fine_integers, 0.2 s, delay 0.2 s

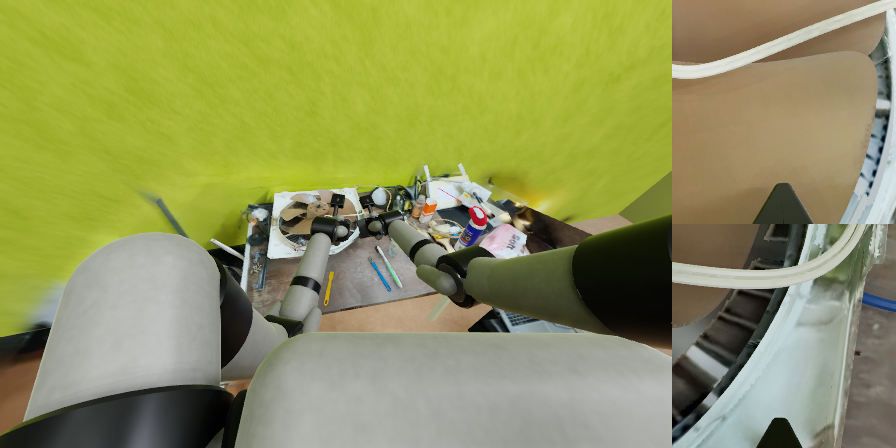R 659 -46 65, 62 21 -76, 32 -95 0, 0. L 619 55 109, 69 -16 -70, -21 -98 1, 0. Base. Camera 63 59 702, 69 1 -72, 1 -100 0
65860,-4610,6511,-28016,-4632,-10435,0,61885,5494,10925,28040,-2990,11649,0,0,0,0

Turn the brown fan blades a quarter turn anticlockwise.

65674,-4700,6326,-28021,-4674,-10339,0,61048,5770,11559,28246,-2994,11242,0,0,-1,1
